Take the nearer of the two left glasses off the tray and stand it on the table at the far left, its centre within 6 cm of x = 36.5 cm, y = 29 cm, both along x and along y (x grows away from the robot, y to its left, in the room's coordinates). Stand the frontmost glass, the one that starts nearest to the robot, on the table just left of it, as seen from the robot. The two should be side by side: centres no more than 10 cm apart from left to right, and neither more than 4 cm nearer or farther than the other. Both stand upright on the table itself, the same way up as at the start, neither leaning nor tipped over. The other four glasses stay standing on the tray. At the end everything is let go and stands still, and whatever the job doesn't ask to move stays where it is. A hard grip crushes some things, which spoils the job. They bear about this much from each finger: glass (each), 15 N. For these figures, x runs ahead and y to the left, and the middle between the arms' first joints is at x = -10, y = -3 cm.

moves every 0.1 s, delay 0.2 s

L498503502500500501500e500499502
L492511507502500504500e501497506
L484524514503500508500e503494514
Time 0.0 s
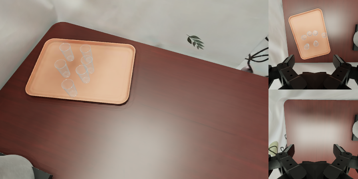C561 R598546276500600500467500406085e558463164 L454547330501600500464500407085e412462219

L476539521505501512500e505490523
L471555525506503515500e507486533
L471565525507506517500e509484541
L476572521507509516500e511483547
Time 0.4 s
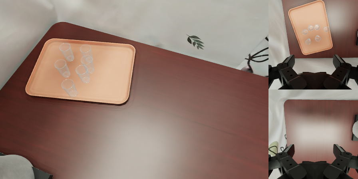C561 R598546276500600500467500406085e558463164 L446555336489599507461502408085e413460224

L484576514506513514500e512484551
L493577505505516512500e513486553
L501576495503519508500e514489553
L508572485501520505500e515491550
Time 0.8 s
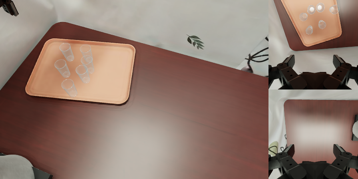C561 R598546276500600500467500406085e558463164 L441573341476596516451502413085e416457234

L513566476499519501500e514494546
L514557471497517499500e513496540
L514545472496514498500e510498533
L510532478497510498500e507499524
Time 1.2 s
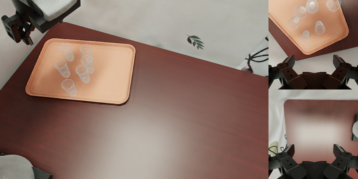C561 R598546276500600500467500406085e558463164 L444594335476595522432500426085e420455247

L507519487498505498500e504500516
L504510493
L502505497
L501504497
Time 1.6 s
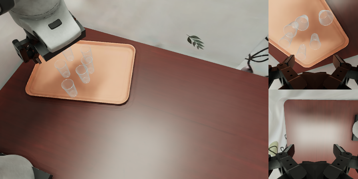C561 R598546276500600500467500406085e558463164 L445599331479595521428499431085e421454252

L501504497
L501504497
L501504497
L500503498
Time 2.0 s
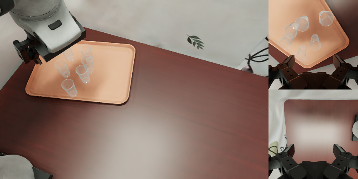C561 R598546276500600500467500406085e558463164 L446599331479595522428500431085e421454253

L500502499
hold
hold
hold
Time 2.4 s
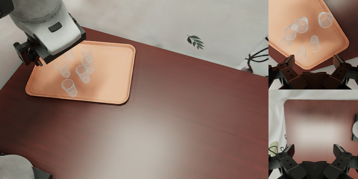C561 R598546276500600500467500406085e558463164 L446600331480596521428500431085e421454253

hold
L499509500500500500464
L498519500500500500464
L497528500500500500468
L496531501499500500477
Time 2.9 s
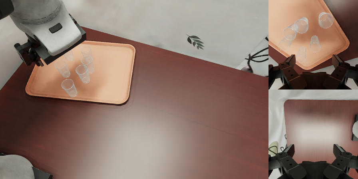C561 R598546276500600500467500406085e558463164 L446601330480595522427501431072e422454256

L497528503498499500486
L499523506
L500519507
L501516508
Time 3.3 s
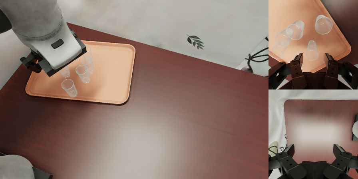C561 R598546276500600500467500406085e558463164 L445609329480596521428500431049e426455265

L501513507
L501510507
L501509507
L500509507
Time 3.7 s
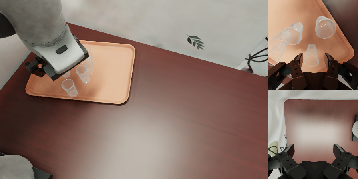C561 R598546276500600500467500406085e558463164 L445613329480596520428500431049e428457272

L500509507
L500507507
L500505507
L501502507
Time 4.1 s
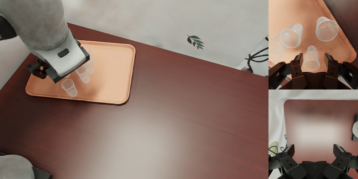C561 R598546276500600500467500406085e558463164 L445615329480596520428500431049e430457275

L501501507
L500500506
L500500506
L500500505
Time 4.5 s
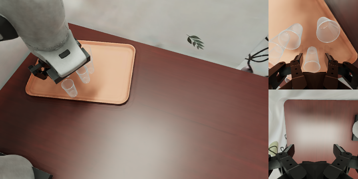C561 R598546276500600500467500406085e558463164 L445616329480596520428500431049e430458277

L501500503
hold
hold
hold
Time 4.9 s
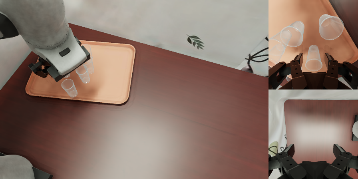C561 R598546276500600500467500406085e558463164 L445616331480596521428500431049e430458277

hold
hold
hold
L499499500500500501479
L499499500500500501479
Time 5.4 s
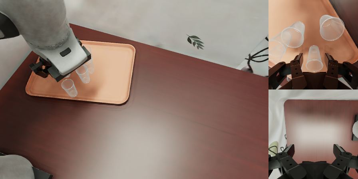C561 R598546276500600500467500406085e558463164 L445616330480596521428500431047e430458277

L499499500500500501483
L499499500500500501492
hold
hold
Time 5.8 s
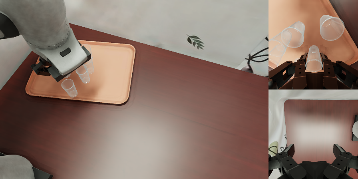C561 R598546276500600500467500406085e558463164 L445616330480596521428500431028e430458277

hold
hold
hold
hold
hold
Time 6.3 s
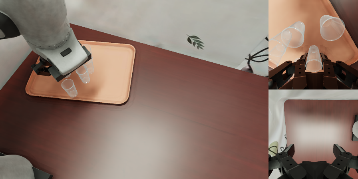C561 R598546276500600500467500406085e558463164 L445616330480596521428500430028e430458277

L500489500
L500479500
L500461499
L500446497
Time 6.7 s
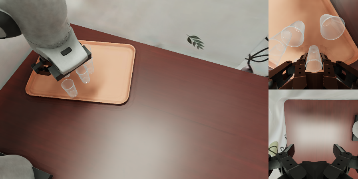C561 R598546276500600500467500406085e558463164 L445615331479596519428498430028e429457274

L502434500503501499500
L504427502504502498500
L504444500504502498500
L502465497503502497500
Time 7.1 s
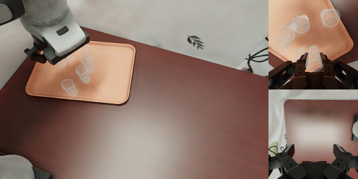C561 R598546276500600500467500406085e558463164 L445601334477596518429497430028e425455259

L500484494502501497500
L499497493
L499500495
L500500497
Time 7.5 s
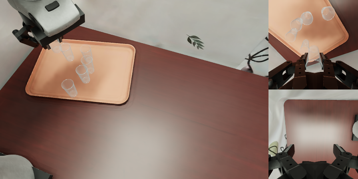C561 R598546276500600500467500406085e558463164 L446592334479595522428499431028e418455246

hold
L501498500
L501498500
hold
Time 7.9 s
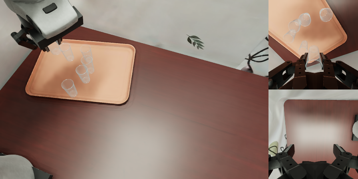C561 R598546276500600500467500406085e558463164 L445592333479596521428499431028e418455245

hold
hold
hold
hold
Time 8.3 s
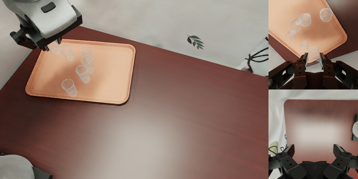C561 R598546276500600500467500406085e558463164 L446592333480596521428500431028e417455244

hold
L501501501499501500500e502499503
L502502502499502500500e503499505
L505502503498504500500e504499508
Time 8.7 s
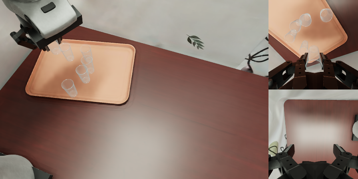C561 R598546276500600500467500406085e558463164 L446592333480596522428501431028e417455244

L508503505497507499500e505498511
L511505507496510498500e508498516
L514506510495512498500e510498521
L515508513495514498500e513497526
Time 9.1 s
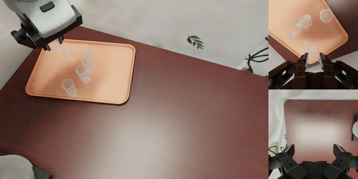C561 R598546276500600500467500406085e558463164 L448592333483596521424501436028e417455245

L517509517495516498500e515497531
L518510520495518497500e517498535
L519511522495519497500e519498537
L519512525496520498500e520499539
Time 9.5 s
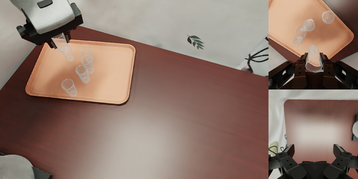C561 R598546276500600500467500406085e558463164 L453593336491598520413502450028e419455249

L518513527497521498500e521500541
L518513528498522499500e522501541
L516514530499523499500e523503541
L515515531500523500500e524504541
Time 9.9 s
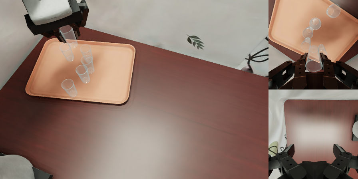C561 R598546276500600500467500406085e558463164 L457594341499598519406505467028e422454255

L513516532501522500500e524505541
L512516532502522501500e524506540
L510517531503521502500e524507539
L508517531504520502500e523508538
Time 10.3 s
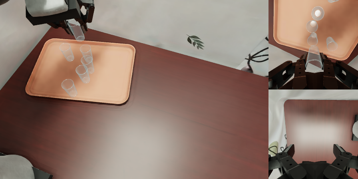C561 R598546276500600500467500406085e558463164 L460595349505598521401507489028e426455263

L507517530504519503500e522509536
L506516528504518504500e522510534
L506516525503516504500e521510531
L506515523503514504500e520510529
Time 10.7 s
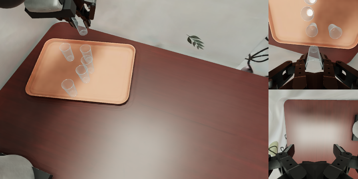C561 R598546276500600500467500406085e558463164 L460598357508597525401506509028e430456270

L504515521503512504500e518510526
L503514519503510504500e516509524
L503513516502508503500e514508521
L503511512501506503500e512507517
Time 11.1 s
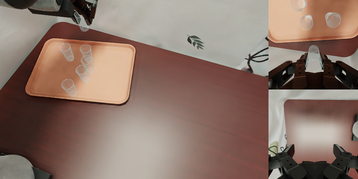C561 R598546276500600500467500406085e558463164 L460599362508596528402502522028e433458275

L505509509500504502500e510506514
L506508506
L506507505
L506508504
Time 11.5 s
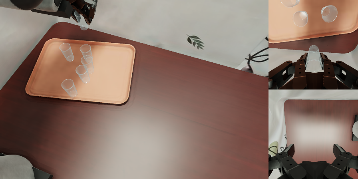C561 R598546276500600500467500406085e558463164 L460600364508595529403500526028e435459277

L506508504
L505507503
L505506503
L503503502
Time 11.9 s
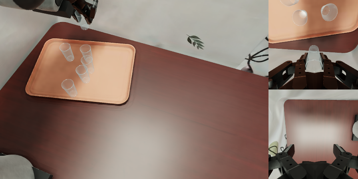C561 R598546276500600500467500406085e558463164 L460601364508596528404500527028e436459278

L502501501
hold
L499498499
L499498499
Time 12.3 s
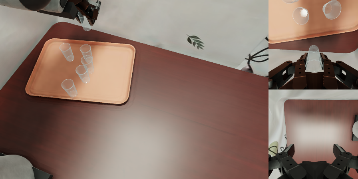C561 R598546276500600500467500406085e558463164 L462603365508596528404500527028e437460280

L499498499
L499498499
L499498498
L499498498
L499498498
L499498498
L499498498
L499498498
L499498498
L499499498
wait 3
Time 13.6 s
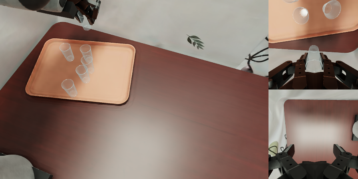C561 R598546276500600500467500406085e558463164 L461602365508596528404500527028e437460280

hold
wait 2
L502510504
L503520507
L502520508
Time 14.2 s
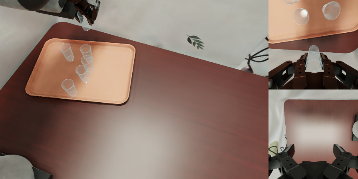C561 R598546276500600500467500406085e558463164 L461602364508596528404500527028e437460280

L501526509
L502528511
L502528512
L502527511
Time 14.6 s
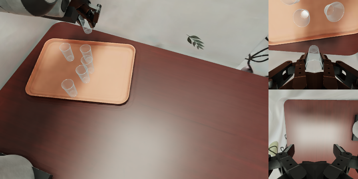C561 R598546276500600500467500406085e558463164 L462607364508596528403501526028e438462284

L502525510
L502522510
L502520509
L502517509
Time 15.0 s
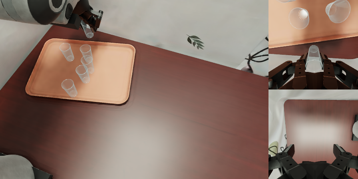C561 R598546276500600500467500406085e558463164 L462611365508596528403500526028e439464288

L501516508
L501517508
L501515508
L501513508
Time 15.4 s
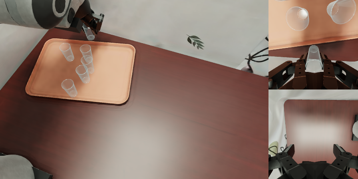C561 R598546276500600500467500406085e558463164 L462614365508596528403501526028e440466291

L501511508
L501510507
L501508506
L501506504
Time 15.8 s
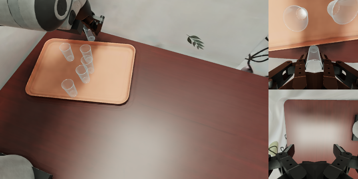C561 R598546276500600500467500406085e558463164 L462616366508596528404500526028e440467293

L501503502
L500501501
hold
L499500498
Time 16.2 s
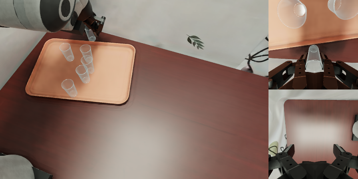C561 R598546276500600500467500406085e558463164 L462617368508596528404500527028e441468295

L499500498
L499500498
L499500498
L499500498
L499500498
L499500498
L499500498
L499500498
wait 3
L500500499500500500521
L500500499500500500521
L500499499500500500518
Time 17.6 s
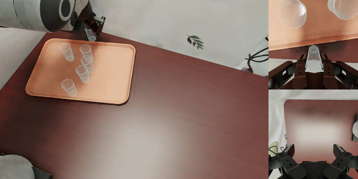C561 R598546276500600500467500406085e558463164 L462617367508596528404500527031e441468295

L501498501500500500509
L501498502
L501498502
L501498502
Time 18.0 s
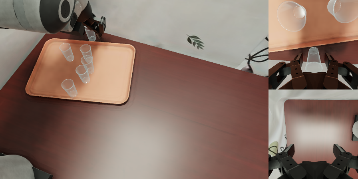C561 R598546276500600500467500406085e558463164 L462618367508596528404500527049e441468295

L501498502
L501498502
L501498502
L501498501
L500487499
L499475496
L498465493
L497458489
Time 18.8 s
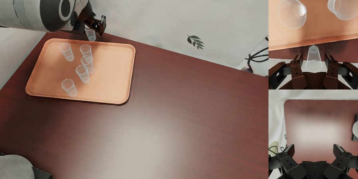C561 R598546276500600500467500406085e558463164 L462616367508596528404500527049e441467294

L502457477496493501500
L500500500500500500500
L500500500
L500502500
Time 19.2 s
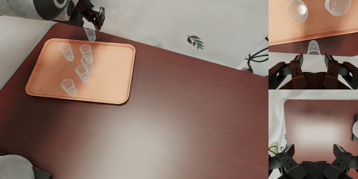C561 R598546276500600500467500406085e558463164 L462610367507596528404499527049e440464288

L499502500
L500502500
L500502500
L500502500
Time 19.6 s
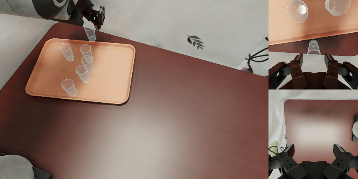C561 R598546276500600500467500406085e558463164 L462610367507596527404500527049e440464288

L500502500
L499502500
hold
hold
L501502500
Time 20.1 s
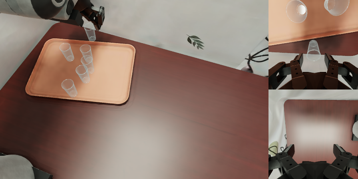C561 R598546276500600500467500406085e558463164 L462610367507596527404499528049e440464288

L501502500
hold
hold
hold
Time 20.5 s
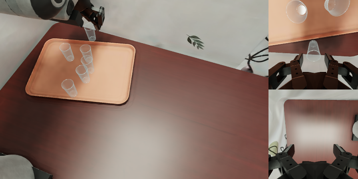C561 R598546276500600500467500406085e558463164 L462610367507596527404500527049e440464288

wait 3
L498497493
L496494487
L494487480
L492479475
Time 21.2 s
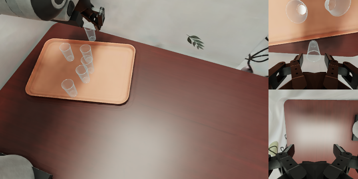C561 R598546276500600500467500406085e558463164 L462611367507596528404499527049e440464288

L494474471494495500500
L496471468488489501500
L500473463484483501500
L503475461484479501500
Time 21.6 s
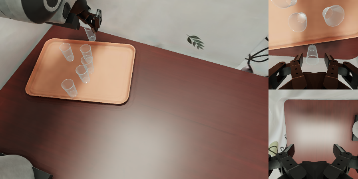C561 R598546276500600500467500406085e558463164 L460608361505597524403499523049e438461283

L503481459486476500500
L501486458489475499500
L499491458492473499500
L497494457495472499500
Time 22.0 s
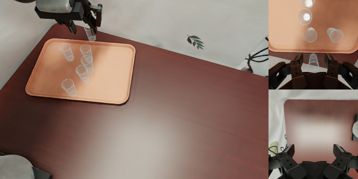C561 R598546276500600500467500406085e558463164 L461603352500599511400500501049e434458274

L497495459498472499500
L498494460501472499500
L497493463503472500500
L496493466504472500500
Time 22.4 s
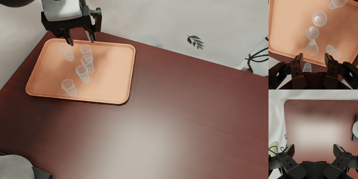C561 R598546276500600500467500406085e558463164 L461604342496600509405499470049e430456269

L494492469505472501500
L493493471506472501500
L492493473506472502500
L491493474506472503500
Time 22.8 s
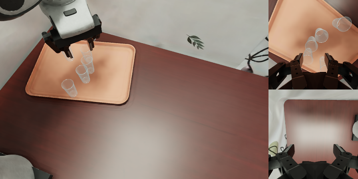C561 R598546276500600500467500406085e558463164 L460603334492599512417500445049e427455264

L489493475505472505500
L488493477505472506500
L488493478504472506500
L487493479504472506500
